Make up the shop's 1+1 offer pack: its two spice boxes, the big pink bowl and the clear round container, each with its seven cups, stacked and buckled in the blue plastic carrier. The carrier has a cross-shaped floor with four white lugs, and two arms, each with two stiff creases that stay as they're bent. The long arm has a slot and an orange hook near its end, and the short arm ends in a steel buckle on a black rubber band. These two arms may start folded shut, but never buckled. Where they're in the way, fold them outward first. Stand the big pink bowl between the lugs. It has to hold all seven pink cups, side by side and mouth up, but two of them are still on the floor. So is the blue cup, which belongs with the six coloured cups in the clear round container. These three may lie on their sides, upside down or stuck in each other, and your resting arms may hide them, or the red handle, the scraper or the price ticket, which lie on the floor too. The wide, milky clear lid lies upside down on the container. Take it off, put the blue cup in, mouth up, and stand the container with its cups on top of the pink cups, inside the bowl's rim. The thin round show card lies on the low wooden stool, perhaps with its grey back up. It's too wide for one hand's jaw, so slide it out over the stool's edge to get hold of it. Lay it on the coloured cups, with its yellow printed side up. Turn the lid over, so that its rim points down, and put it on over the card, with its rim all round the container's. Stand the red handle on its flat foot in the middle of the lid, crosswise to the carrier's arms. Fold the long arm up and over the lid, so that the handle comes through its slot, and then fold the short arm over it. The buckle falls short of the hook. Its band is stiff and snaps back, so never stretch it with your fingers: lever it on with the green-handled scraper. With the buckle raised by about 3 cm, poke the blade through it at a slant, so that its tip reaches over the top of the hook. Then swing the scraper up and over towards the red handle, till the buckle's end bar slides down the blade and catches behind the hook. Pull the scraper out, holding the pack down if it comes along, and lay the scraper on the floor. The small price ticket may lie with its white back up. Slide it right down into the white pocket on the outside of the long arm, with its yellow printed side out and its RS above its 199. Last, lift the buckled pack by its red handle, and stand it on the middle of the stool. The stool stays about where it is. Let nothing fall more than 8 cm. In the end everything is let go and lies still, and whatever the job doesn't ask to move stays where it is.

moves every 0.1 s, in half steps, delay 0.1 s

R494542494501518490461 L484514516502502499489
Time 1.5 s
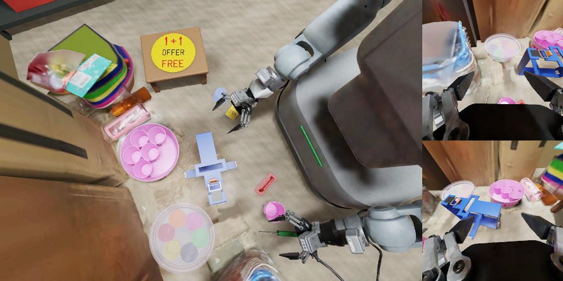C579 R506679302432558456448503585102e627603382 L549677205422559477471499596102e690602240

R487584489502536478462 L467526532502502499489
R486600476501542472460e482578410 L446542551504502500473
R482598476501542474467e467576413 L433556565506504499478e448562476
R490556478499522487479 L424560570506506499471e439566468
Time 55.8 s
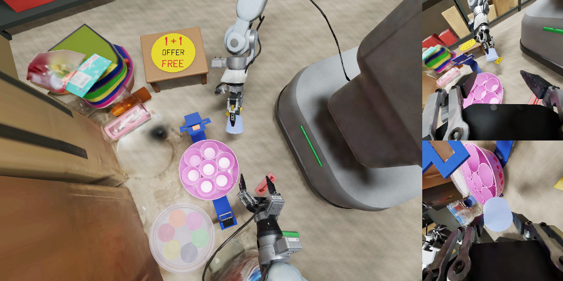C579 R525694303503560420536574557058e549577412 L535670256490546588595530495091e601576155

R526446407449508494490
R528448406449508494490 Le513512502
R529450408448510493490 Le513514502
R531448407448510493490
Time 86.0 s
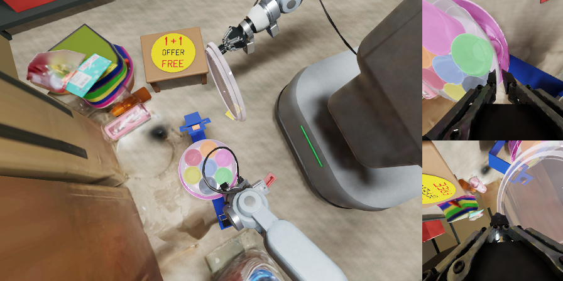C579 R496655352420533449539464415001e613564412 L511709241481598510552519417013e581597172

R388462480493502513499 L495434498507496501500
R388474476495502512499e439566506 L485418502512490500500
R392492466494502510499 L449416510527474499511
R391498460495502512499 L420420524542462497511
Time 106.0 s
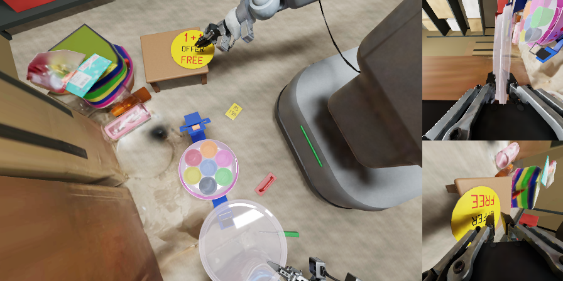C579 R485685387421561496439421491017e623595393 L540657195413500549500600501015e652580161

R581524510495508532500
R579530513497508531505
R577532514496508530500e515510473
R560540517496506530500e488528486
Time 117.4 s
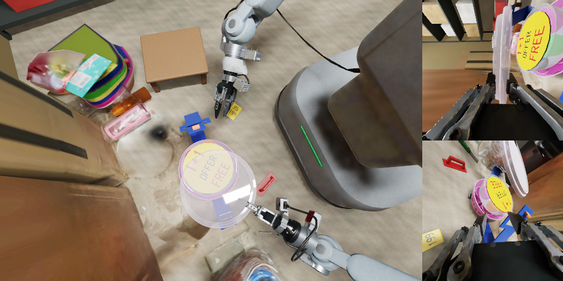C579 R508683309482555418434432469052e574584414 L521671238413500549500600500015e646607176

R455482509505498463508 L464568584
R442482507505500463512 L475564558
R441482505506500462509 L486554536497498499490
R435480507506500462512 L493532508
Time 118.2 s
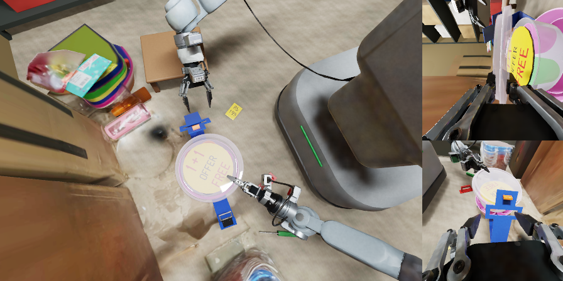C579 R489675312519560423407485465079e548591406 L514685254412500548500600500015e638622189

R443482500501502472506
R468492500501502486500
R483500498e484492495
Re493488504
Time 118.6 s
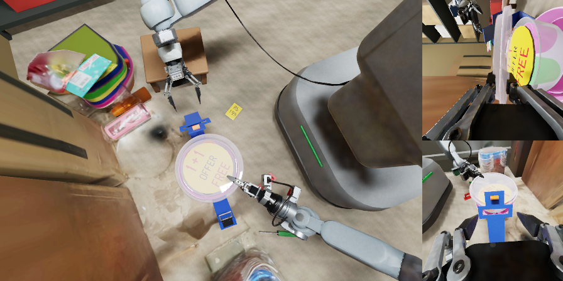C579 R480672312527558423406500467087e539597397 L514685254412500548500600500015e638622189

hold
hold
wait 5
L498508501
L498518501
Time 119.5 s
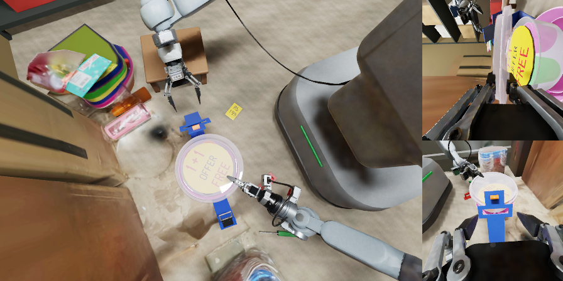C579 R480673312528558423406500467087e539596398 L514685254412500548500600500015e638622189

L497526504
L498526505
L499522503502500499508
L501520502
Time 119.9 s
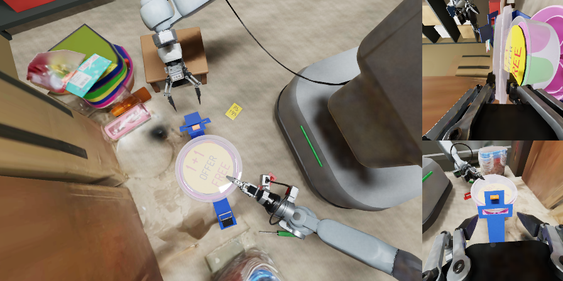C579 R480673312528558423406500466087e539596398 L514689254412500548500600500015e636624191

L501518502500500500514
L499518503499500498510
L508518498499500498506
L518516492
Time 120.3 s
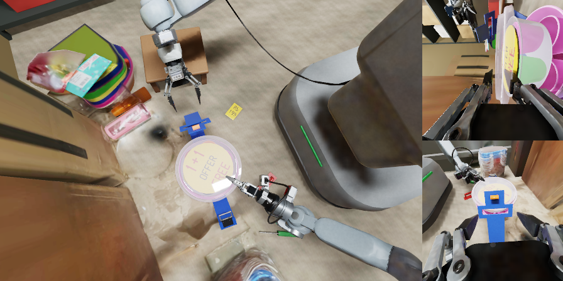C579 R480673312528558423406500467087e539596398 L514692254412500548499600500025e635625193

L525520491
L526524490
L526524490
L525524488
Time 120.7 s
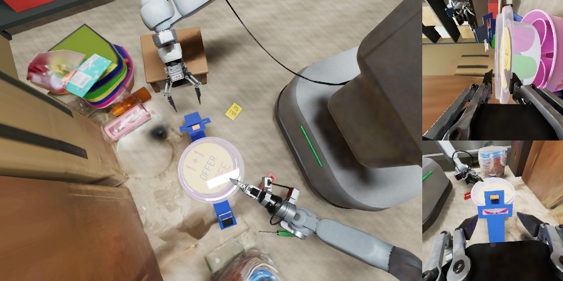C579 R480673312528558423406500467087e539596398 L518695252412499548499600500025e636625193

L526524490
L526524490
L525526491
L523530492
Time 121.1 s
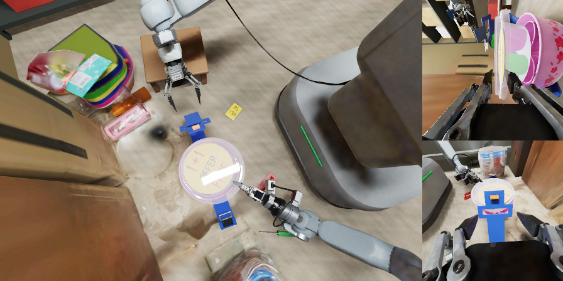C579 R480673312528558423406500467087e539596398 L521697249412498548498600500025e636625193

L529528491
L536528487499500494500
L533528486499500494500
L528526484499500494500
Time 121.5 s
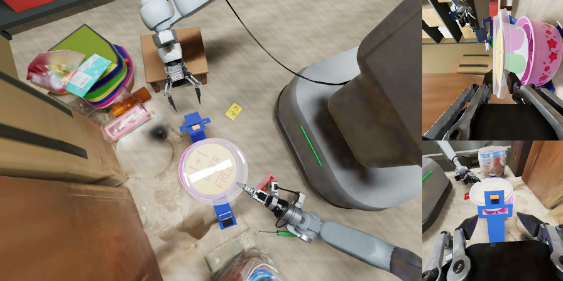C579 R480673312528558423406500467087e539596398 L525698248413497548497600501024e637625193

L526524485497500495500
L527522487497500495500
L519508494
L516504496
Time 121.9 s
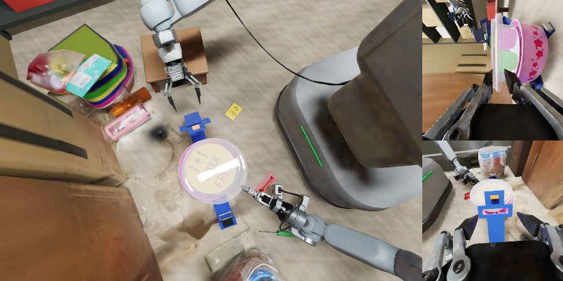C579 R480673312528558423406500467087e539596398 L529700246412499548499600500024e639624193

L518504495
L512504498
L507504501
L503502501
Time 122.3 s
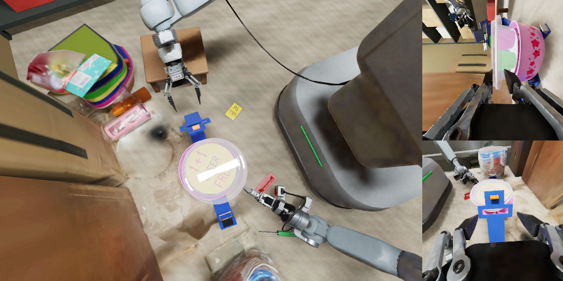C579 R480673312528558423406500467087e539596398 L531701244413499548499600500024e640623192

L503502501
L503504501
L503504501
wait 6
L510498497
L519496494
L519486501
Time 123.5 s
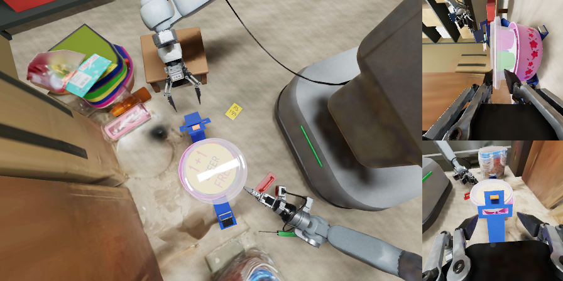C579 R480673312528558423406500467087e539596398 L533701244413500548500600500024e640623192

L510476513
L494480517
L484488512
L476494506
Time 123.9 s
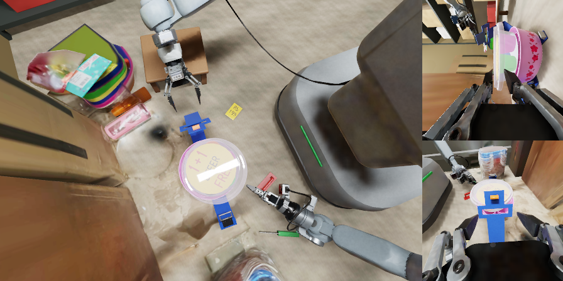C579 R480673312528558423406500467087e539596398 L534699246413500549500600500024e643621191

L473492508
L482494505
L484494504
L484496504
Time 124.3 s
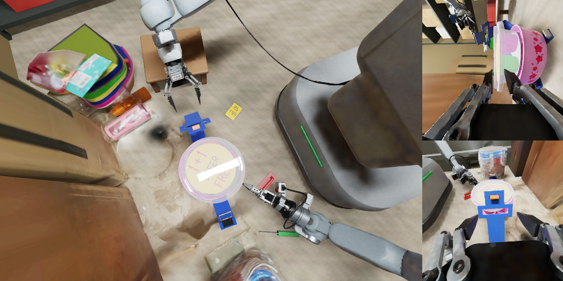C579 R480673312528558423406500467087e539596398 L531699248413500549500600500024e641622192

L482494505
L484496504
L481496504
L481496504
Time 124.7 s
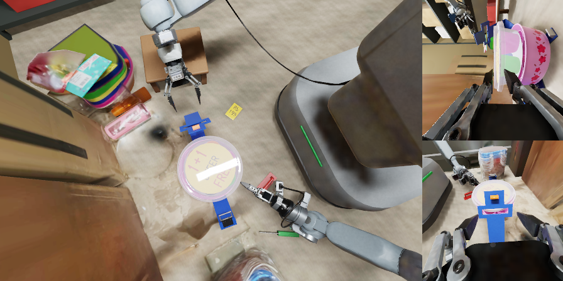C579 R480673312528558423406500467087e539596398 L528699249413500548500600500024e640623192

L488496502
L494496501
L497498499
L497496499
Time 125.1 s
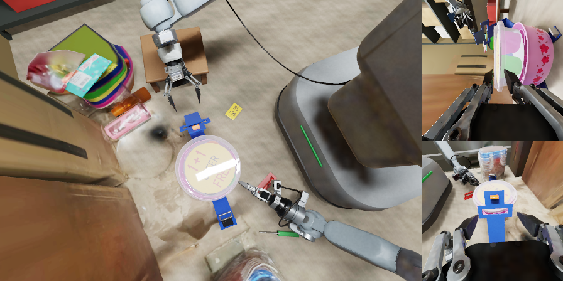C579 R480673312528558423406500467087e539596398 L527698250413500548500600500024e639624193

L497496499
L497496499
L497496499
L497496499
L497498499
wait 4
R525492488501488506500 L510494494
R552484478503478514500 L521488488
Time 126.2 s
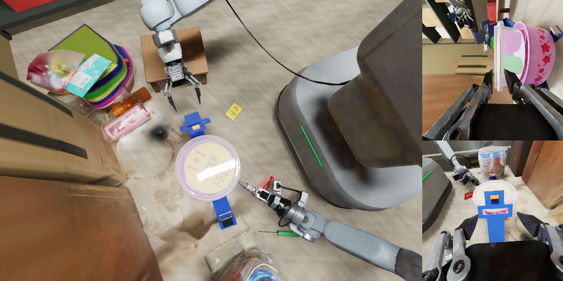C579 R481673312528558424406500465087e539595398 L527698249413500548500600500024e639623192

R586474461505462522491 L538484465
R609468453506452527491e499450531 L548482446
R616468442504448528487e494456522 L550488422
R615476447507448528492 L549490408
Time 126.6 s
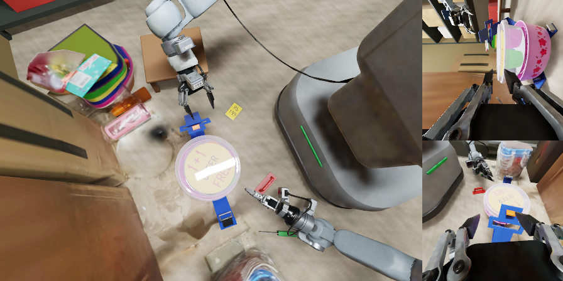C579 R497668305536567435420487442078e539589402 L534694241413499549499600500024e644618187

R606496439505448529490 L548494398
R596514435505448529494 L549498395
R589538425506448527492 L537500419
R582554425506448527494 L529502440
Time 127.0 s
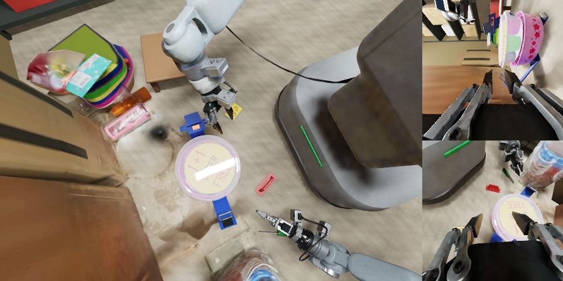C579 R516671294541579455451477416067e537592399 L542692222413499549499600500024e647612180

R579562424503450526492e466558432 L517502472
R577566425504450528494e465552425 L508504489
R576570428507450528493 L503502498
R580568426507450526495 L503502498
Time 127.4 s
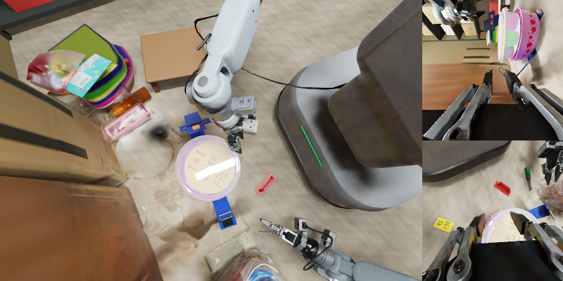C579 R531686279535590473490475404058e532605384 L545692216413499549499600500024e647610179

R579570428507450526493 L503502498
R577574429507450526494e473544389 L503502498
R577576432507450526492e473534382 L503502501
R569576434508448527495 L502502499
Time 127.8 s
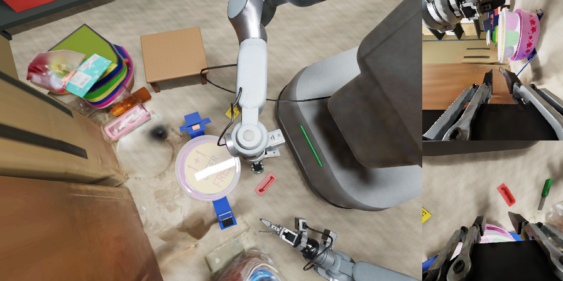C579 R545701264523597488529482406050e529617362 L545692216413499548499600500024e647610179

R573576434508450527493
R571576435509452529495
R557562454507462521494e505512390
R543546471506474515500e497500417 Le508502507
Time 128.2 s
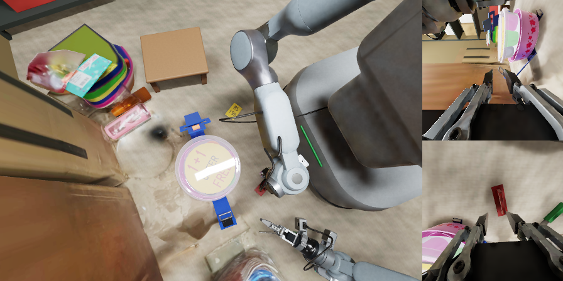C579 R560715250505600498562495422042e531624338 L545692216413500548499600500024e648610179

R506524490506486510500 Le508502507
R505506497
R494502501
hold
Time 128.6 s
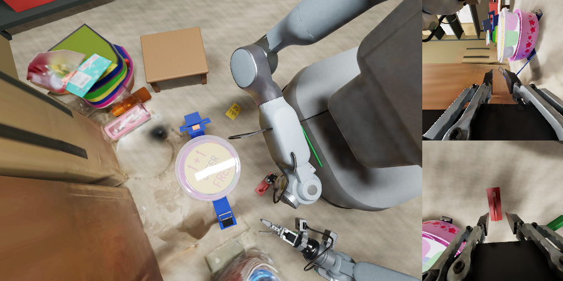C579 R563720247500600501569501427040e530624329 L545692216413500548500600500024e648610179

hold
hold
hold
hold
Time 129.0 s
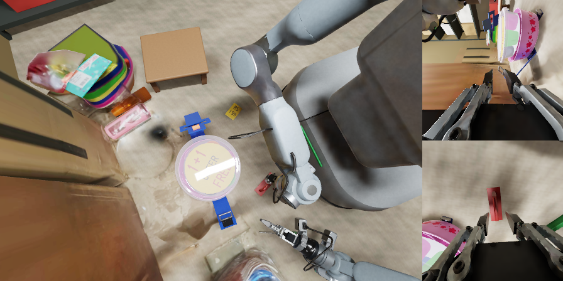C579 R563720247500600501569501427040e530624328 L545692216412500548500600500024e648610179

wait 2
R499514503500496500500
R498524505498492501500
R498526505500492500500
R499520507502494499500
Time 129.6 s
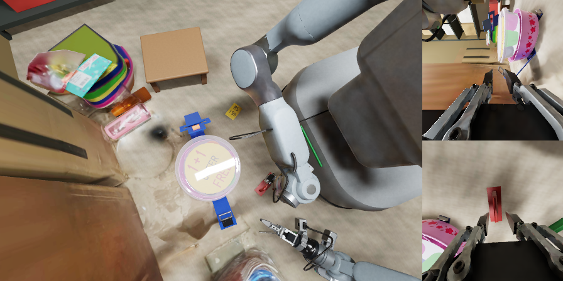C579 R563722247499600500572500430040e530624328 L545692216413500548500600500024e648610179

R497518502e489492492
R499516498e491494491
R497514499
R498514501
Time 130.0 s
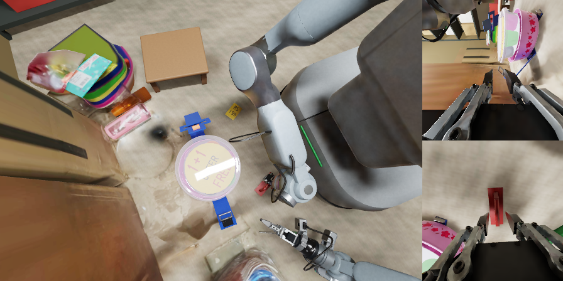C579 R562726248500600501573501432040e529624327 L545692216413500548500600500024e648610179

R500514500
R503510501500500500460
R505504502499500498460
R505502502499500498473
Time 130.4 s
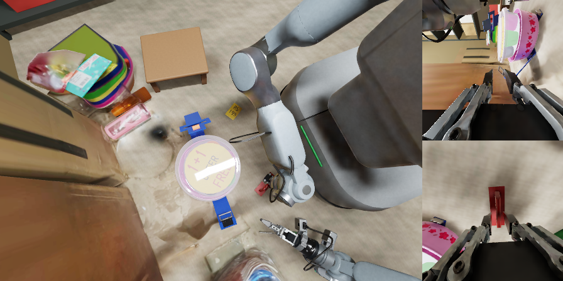C579 R562728248499600500573501432018e529624326 L545692216413500548500600500024e648610179

R504502503500500500491
R502502503500500500490
R502502503500500500490
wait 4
R501486502
R501472502
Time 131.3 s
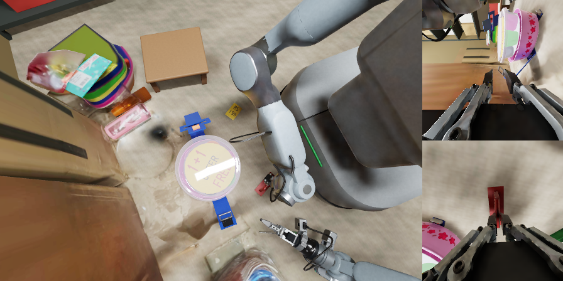C579 R562728248500600500573501432010e529624327 L545692216413500548500600500024e648610179

R495438496498504501490
R486410492498508501490
R482388489497512499490
R478376489496514500490e447458500
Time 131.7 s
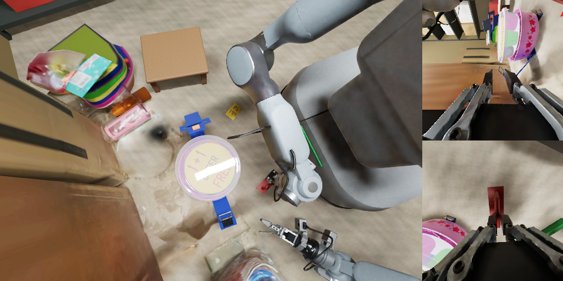C579 R562715250500600502570501429010e526621329 L545692216413500548500600500024e648610179

R472378491497516502490e437448494
R465382494497514504490
R450406501497514502490
R426426507496514505490e433424515
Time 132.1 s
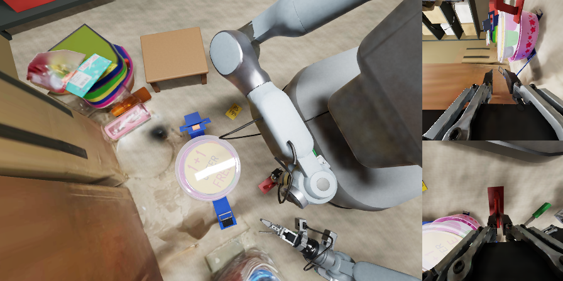C579 R558693250501600501561500421010e514611329 L545692216413500548500600500024e648610179

R403456520497516504490e442428535
R389474519497514504490
R379490526500516504490
R376494524499518503490e465434547
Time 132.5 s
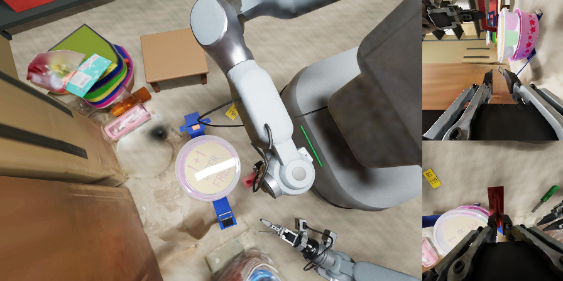C579 R540685255500600501552500415010e504598337 L545692216413500548500600500024e648610179

R374494525498518501491e464426543
R367494529500518504490
R372496530502518503490
R377494525499518503491
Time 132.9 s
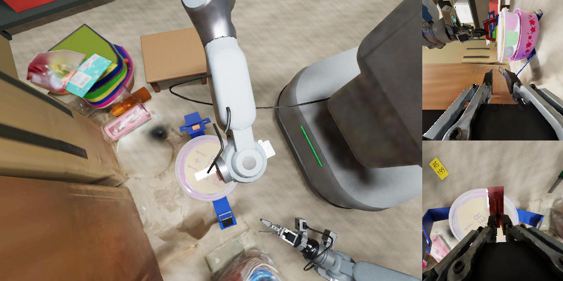C579 R516685261501600501541500409010e499587346 L545692216413500548500600500024e648610179

R398492518499514503490e485456518
R425494514499510503490e485458506
R459494505
R483496503
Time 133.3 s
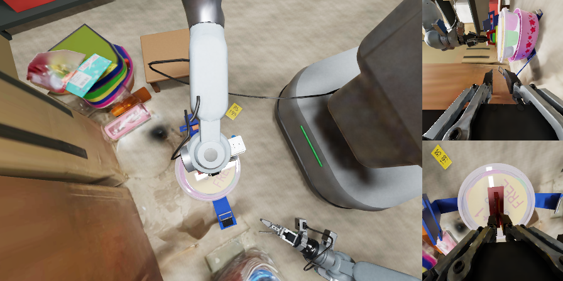C579 R499685265500600500533500406010e497581351 L545692216413500548500600500024e648610179

R497496495
R497496495
R497496495
R499496494
R500496496
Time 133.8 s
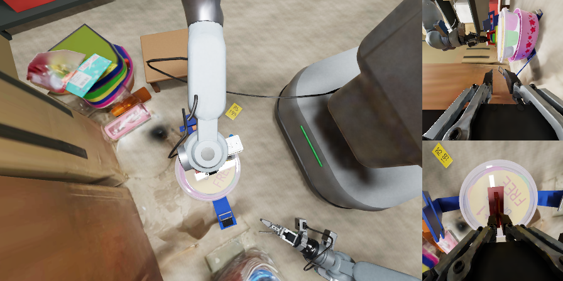C579 R498685265499600500533501406010e497580351 L545692216413500548500600500024e648610179

hold
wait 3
R497508504489500497490
R497514506479500496490
R497516515486502496490
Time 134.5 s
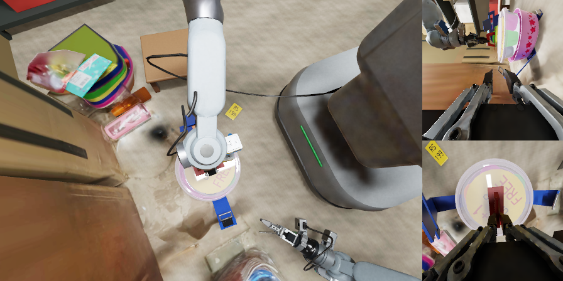C579 R497685264500600494533494406010e497580353 L545692216413500548500600500024e648610179

R505514509492502498490
R501514502490500499490
R499514507492500498490
R500514509
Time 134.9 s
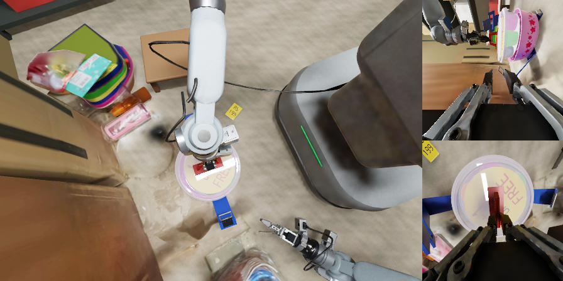C579 R497688265502599486533486407010e499581360 L545692216413500548500600500024e648610179

R500516504
R500512504
R502508503500500500522
R503504501500500500522
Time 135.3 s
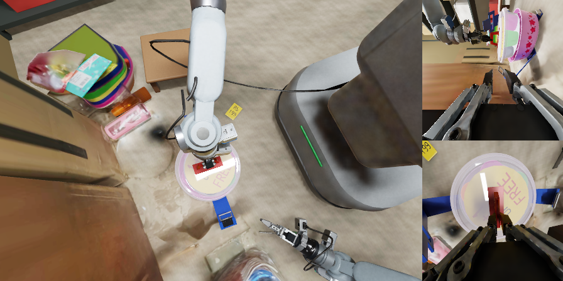C579 R497689266502599485533485407011e500581361 L545692216413500548500600500024e648610179

R504504503502500499518
R504504503502500499505
R502504503
R502504503
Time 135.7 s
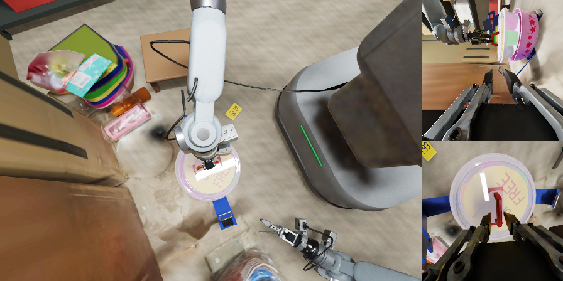C579 R497689266502599485533485407030e500582361 L545692216413500548500600500024e648610179

hold
hold
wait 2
R500482500 L491502509504498486507
R501466497 L485504518505498472507
